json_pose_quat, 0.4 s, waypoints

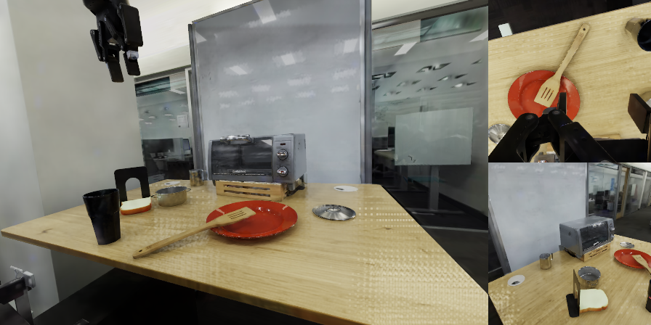R 346 -85 385, 11 0 -99, 13 99 2, 65. Camera 86 -478 250, 87 47 -13, 47 -88 -7
{"arm": {"position": [0.346, -0.085, 0.385], "rotation": [0.057, 0.065, 0.996, 0.006], "gripper": 0.065}}

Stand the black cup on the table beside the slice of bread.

{"arm": {"position": [0.346, 0.007, 0.240], "rotation": [0.023, 0.081, 0.996, 0.039], "gripper": 0.032}}
